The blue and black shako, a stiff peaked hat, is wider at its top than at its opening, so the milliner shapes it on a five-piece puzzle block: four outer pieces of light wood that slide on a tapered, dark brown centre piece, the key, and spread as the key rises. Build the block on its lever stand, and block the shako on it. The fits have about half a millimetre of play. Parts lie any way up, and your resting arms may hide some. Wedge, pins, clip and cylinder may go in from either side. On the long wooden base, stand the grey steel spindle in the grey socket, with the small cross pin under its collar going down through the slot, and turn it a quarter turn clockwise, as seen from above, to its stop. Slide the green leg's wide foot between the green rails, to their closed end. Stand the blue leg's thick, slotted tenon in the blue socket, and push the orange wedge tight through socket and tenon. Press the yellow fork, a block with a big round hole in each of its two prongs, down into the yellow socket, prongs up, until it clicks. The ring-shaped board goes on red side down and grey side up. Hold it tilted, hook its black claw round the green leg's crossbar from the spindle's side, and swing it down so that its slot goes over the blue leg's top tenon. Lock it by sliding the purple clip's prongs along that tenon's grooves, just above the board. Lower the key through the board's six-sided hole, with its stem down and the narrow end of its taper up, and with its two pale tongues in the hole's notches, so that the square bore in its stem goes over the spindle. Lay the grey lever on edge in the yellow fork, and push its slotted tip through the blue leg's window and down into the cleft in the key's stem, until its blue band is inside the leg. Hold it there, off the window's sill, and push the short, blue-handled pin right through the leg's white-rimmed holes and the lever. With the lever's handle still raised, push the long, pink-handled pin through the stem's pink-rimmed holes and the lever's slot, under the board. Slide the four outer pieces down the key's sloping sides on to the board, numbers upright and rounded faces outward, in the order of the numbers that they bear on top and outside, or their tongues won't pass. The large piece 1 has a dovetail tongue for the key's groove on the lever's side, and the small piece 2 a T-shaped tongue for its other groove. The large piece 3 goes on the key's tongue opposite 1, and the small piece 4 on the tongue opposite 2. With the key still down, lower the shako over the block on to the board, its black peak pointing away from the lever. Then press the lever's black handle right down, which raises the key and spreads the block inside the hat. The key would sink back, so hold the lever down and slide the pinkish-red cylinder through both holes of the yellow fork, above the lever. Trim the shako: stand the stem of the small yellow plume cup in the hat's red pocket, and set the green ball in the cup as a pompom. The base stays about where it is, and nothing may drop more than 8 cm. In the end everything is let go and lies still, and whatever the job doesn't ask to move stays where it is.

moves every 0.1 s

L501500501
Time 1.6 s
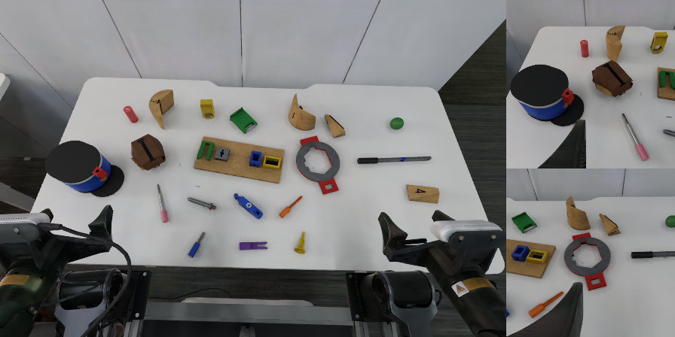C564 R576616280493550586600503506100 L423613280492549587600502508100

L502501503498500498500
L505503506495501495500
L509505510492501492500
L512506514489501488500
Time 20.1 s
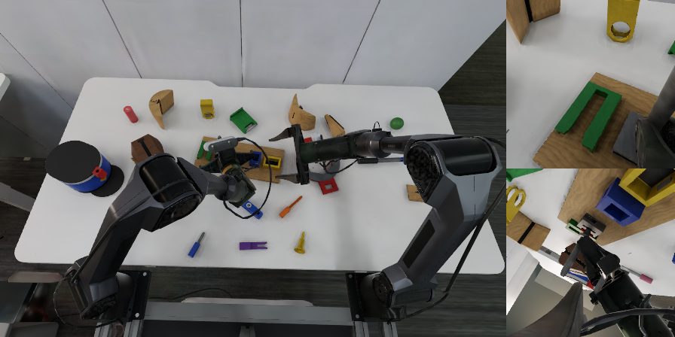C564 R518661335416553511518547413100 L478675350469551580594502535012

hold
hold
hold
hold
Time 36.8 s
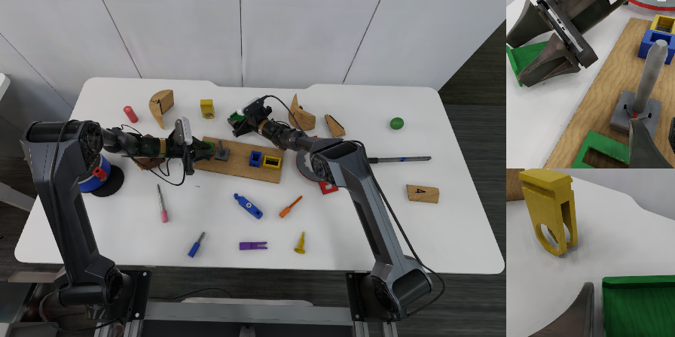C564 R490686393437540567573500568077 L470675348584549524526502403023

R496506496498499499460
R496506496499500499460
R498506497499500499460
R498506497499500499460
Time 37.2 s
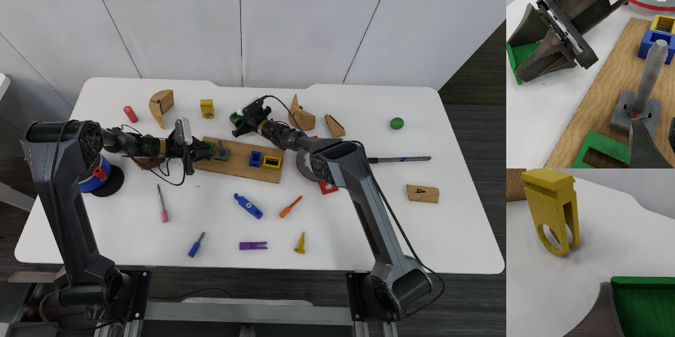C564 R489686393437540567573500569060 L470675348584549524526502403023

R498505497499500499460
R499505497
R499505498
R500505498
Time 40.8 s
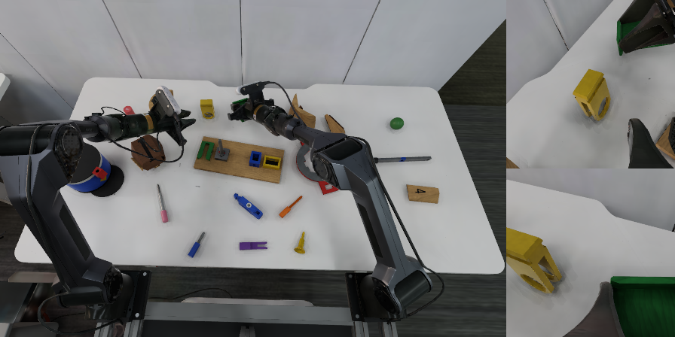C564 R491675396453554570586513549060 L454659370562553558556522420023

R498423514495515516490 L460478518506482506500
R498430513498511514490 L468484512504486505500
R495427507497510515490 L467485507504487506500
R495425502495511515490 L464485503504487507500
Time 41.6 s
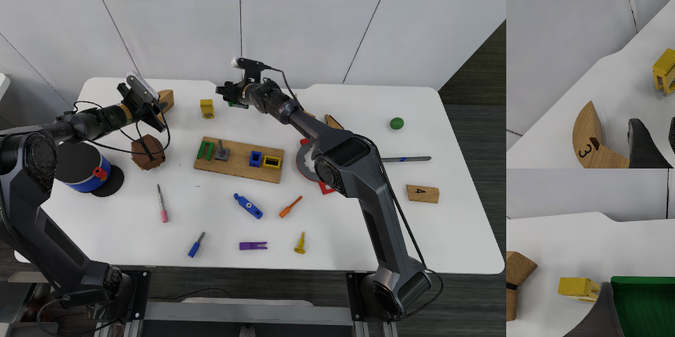C564 R487655390461567564591537517060 L435648375538552577570538440023

R493438485494510513490 L486501498499494502500
R495443488495509512490 L489501498499495502500
R494442483495510513490 L492502498499496501500
R493442479494511513490 L494502498
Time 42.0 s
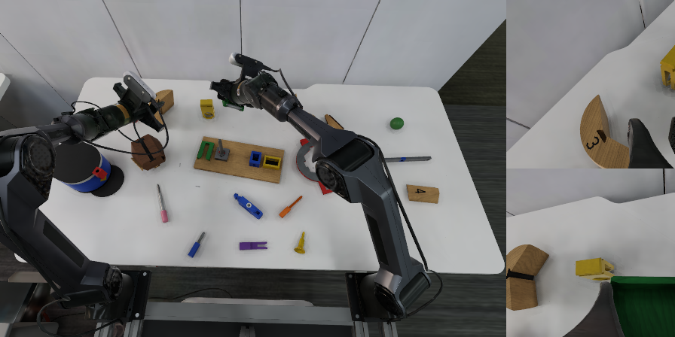C564 R485649381464574557591542503060 L432647375535552578572539442023

R495447482495510512490 L496503498
R494453477493510511490 L496503498
R495456473492511510490 L497503498
R496458476493510510490 L497502499
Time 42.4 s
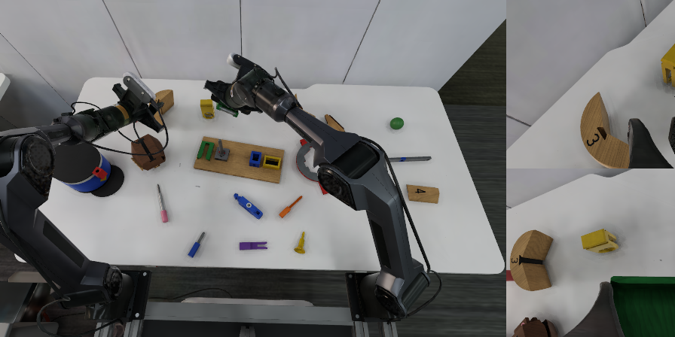C564 R483644370467580550589544487060 L432648374534553578572539443023

R494463473492511510490 L498501500
R494469471491511510490
R495473474492511510490
R493478473492511510490
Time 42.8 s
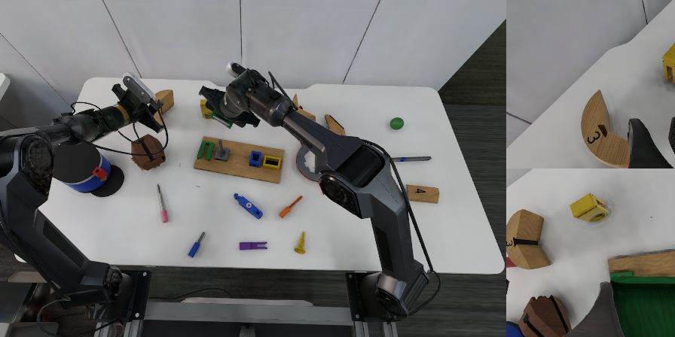C564 R481644358470587540585543471060 L431648374533553578572539443023

R492482473492511510490
R492483475492510510490
R490487475491511510490
R489490475491511510490
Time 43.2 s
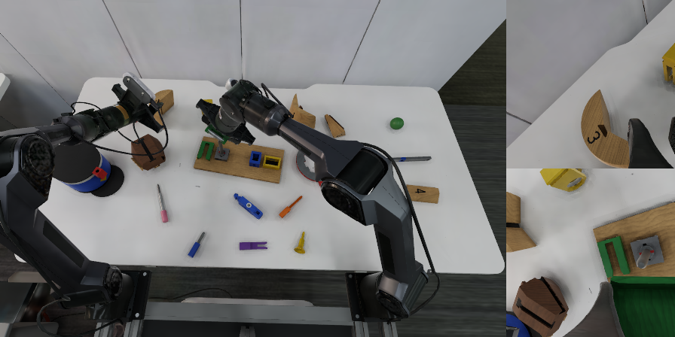C564 R480647348472591532582540458060 L431648374533553578572539443023

R489492476491511510490
R488495477491511511490
R486496477490511511490
R485495481492511512490
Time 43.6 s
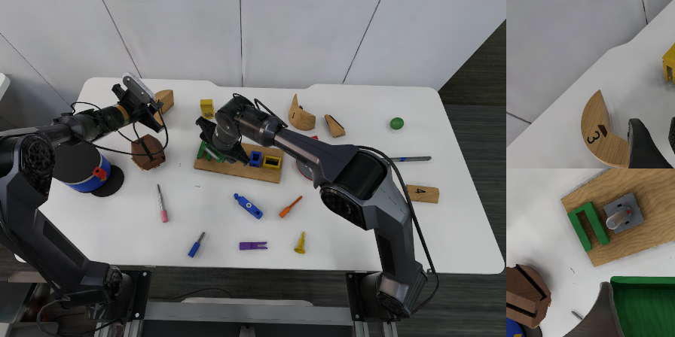C564 R478656335474595518576532443060 L431648374533553578572539443023

R483496482492512513490
R482499482491513513490
R482496487492512513490
R481498487492513513490
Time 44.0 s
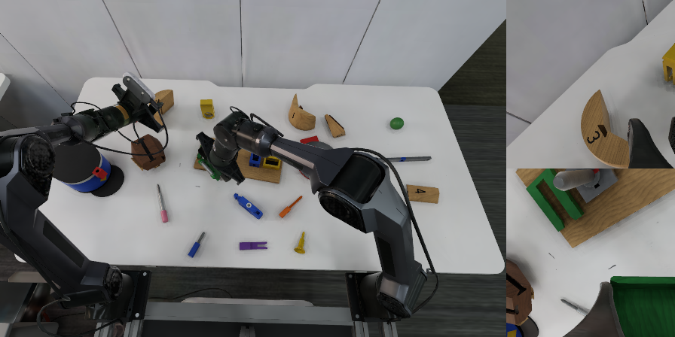C564 R475662325471595507567526431060 L431648374533553578572539443023

R481503486490515513490
R483501492493513512490
R482504492491515512490
R481507491490517512490
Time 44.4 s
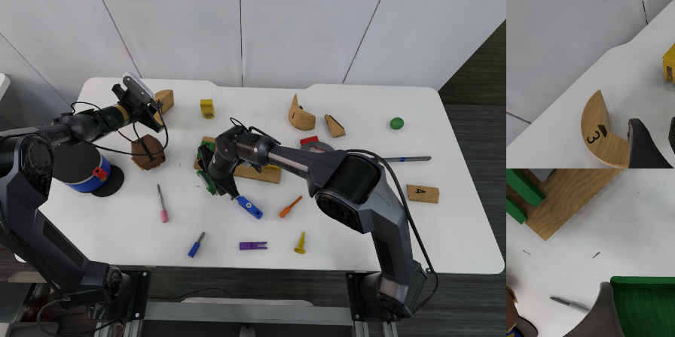C564 R473670316466594497557518420060 L431648374533553578572539443023

R483500497494514511490
R484502498493516510490
R483505499492519511490
R483508500491522511490
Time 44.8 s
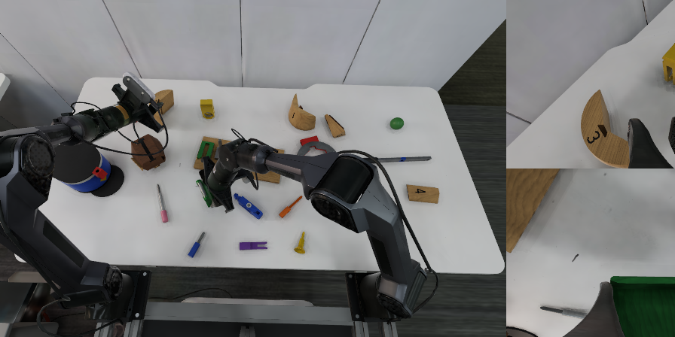C564 R471677310462592491544509411060 L431648374533553578572539443023

R484510502491522511490
R486500508496517509490
R488497512498516508490
R489496515499515508490
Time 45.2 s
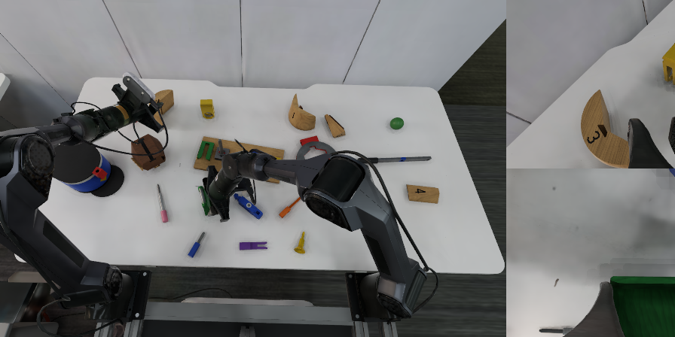C564 R470684307457590488530501404060 L431648374533553578572539443023

R489495516500513507490
R490495517501510506490
R491494519503508506490
R492493520504507506490
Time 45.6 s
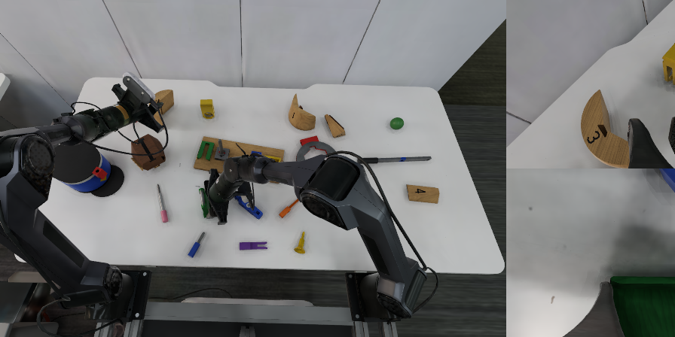C564 R469687306455589488523498403060 L431648374533553578572539443023

R492494520504506506490
R494496520504506505490
R495497520504505504490
R496499520504505504490
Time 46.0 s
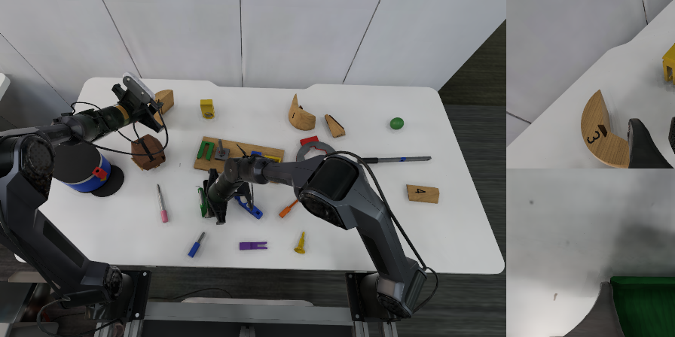C564 R468687306453588488523499403060 L431648374533553578572539443023

R497499520504505503490
R497499520504506503490
R498498519504506502490
R498498519504506502490
R498499519504506502490
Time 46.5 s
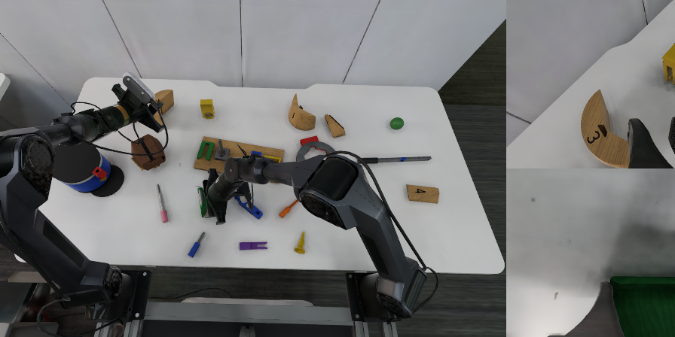C564 R468688307452587489523500403060 L431648374533553578572539443023

R498499519504505502490
R498499517504505502490
R499498514503504502490
R499498512502504502490
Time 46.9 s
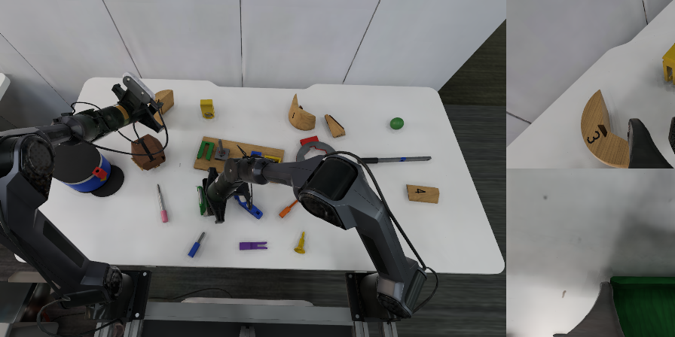C564 R467688308452587491521502402060 L431648374533553578572539443023

R500498511502503501490
R500498510501503501490
R501498509
R501498508
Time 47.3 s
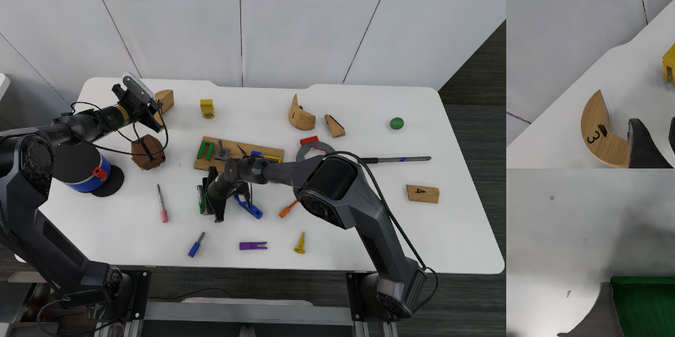C564 R467688309451587493520503402060 L431648374533553578572539443023

R501498507
R500498504
R500499501
hold
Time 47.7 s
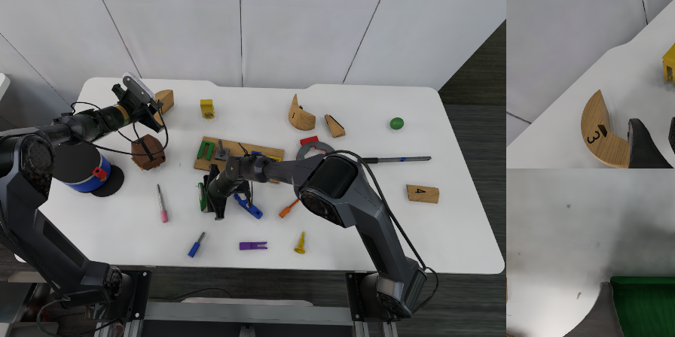C564 R467688311450587494518503402060 L431648374533553578572539443023

R500499498
R499499498
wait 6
R500499499500499500521
R500499499500499500521
R500499499500499500517
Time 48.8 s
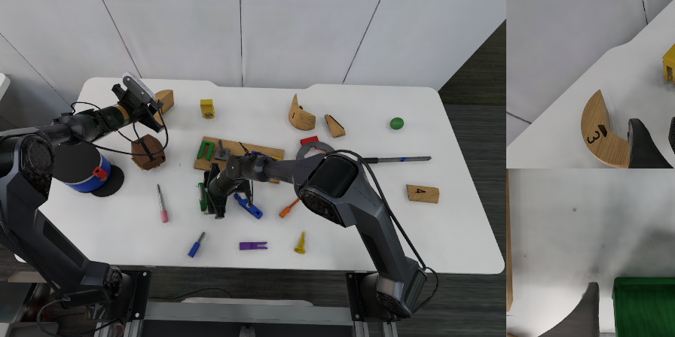C564 R467688312450587494517503401079 L431648374533553578572539443023

R499499497
R499500497
R499500498
R499499498
R499499498
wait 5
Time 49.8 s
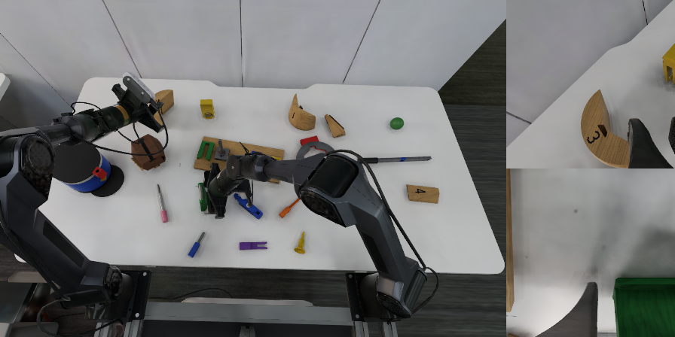C564 R467688312450587494517503401080 L431648374533553578572539443023

R505490499
R510481500
R516472501 L506499500498496500500
R517464504 L511497500496493500500
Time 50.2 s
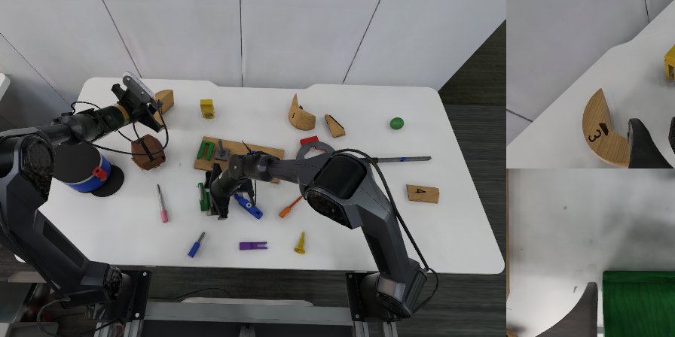C564 R470684310451587493520504402080 L431648375531554578573539444023

R523462511501501501500 L519497496493487500500
R529463517502502501500 L526497491490483500500
R523474516 L519500491492486500500
R525477519503501501500 L514504486491488500500
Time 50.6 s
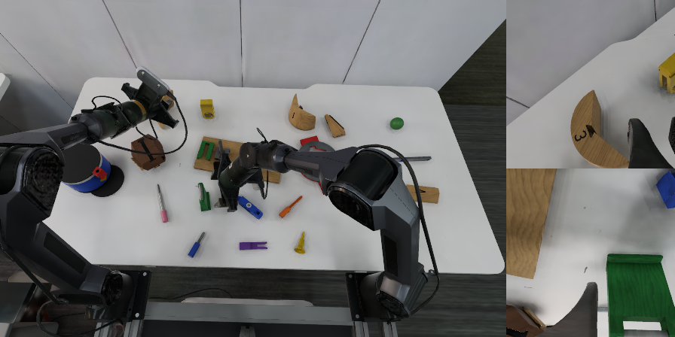C564 R477674314450587495519505402080 L439645374519560578581536453023

R528478522505499501500 L513507483490489499500
R533474525507498501500 L513508479489487499500
R526479521506499501500 L512507484491491499500
R526479522507498501500 L511507481491491498515
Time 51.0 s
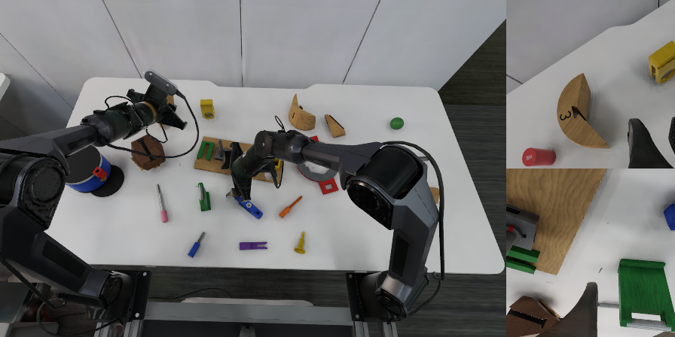C564 R485669320450586499522512403080 L442646369510566574586532460027

R529478523508498500500 L511509478490490498515
R533475525510497500500 L513510474488489497508
R527479522508498500500 L510509479490493498500
R527479522509497500500 L511510475489493498500
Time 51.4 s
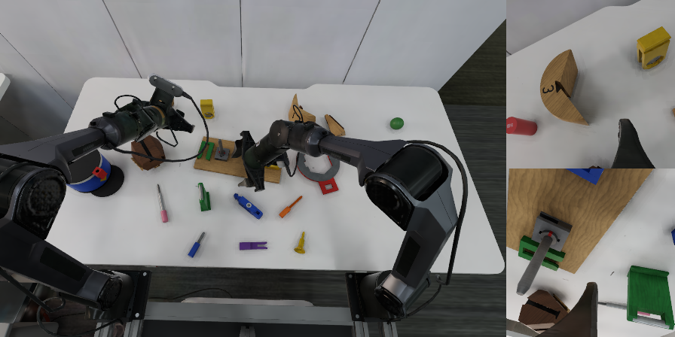C564 R493663326450586505526520406080 L446647363504573568591525468037

R530478523510497499500 L513511470488492498500
R530477522511497499500 L514512469487491497500
R529476522511497499500 L515514464485489496500
R527476521511497499500 L516515460484488496500
